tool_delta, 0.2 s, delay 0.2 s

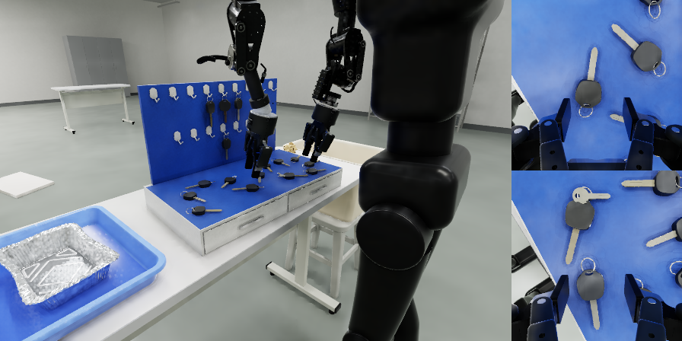R 172 281 847, -29 96 -3, -27 -5 96, 54. L -11 283 726, -19 98 3, -33 -10 94, 55. Camera 410, 0 36 93, 100 0 0

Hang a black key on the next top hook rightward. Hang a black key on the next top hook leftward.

R496498502501497498501 L498496503502502506501
